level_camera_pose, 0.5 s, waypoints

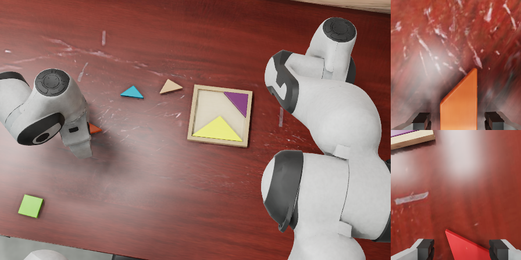R 300 1160 531, 1 100 0, 33 0 94, 53. L -300 1210 433, 0 100 0, 29 0 -96, 50. Camera 1226, 0 94 33, 100 0 0
R575790383501600500533500594053 L425802358500600500529500404050

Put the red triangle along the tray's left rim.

R591794385500600500503500600055
